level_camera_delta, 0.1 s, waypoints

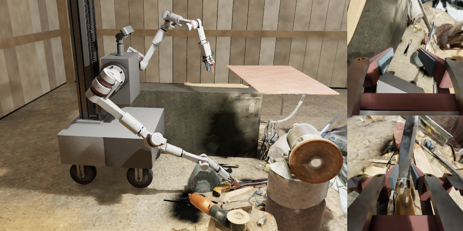R 397 1074 1679, 70 69 20, 27 0 -96, 27. L 241 406 1977, 29 95 10, 34 0 -94, 55. Camera 1114, 0 34 94, 100 0 0

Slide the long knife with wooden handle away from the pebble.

R501500500500500500473 L501503501500499500501
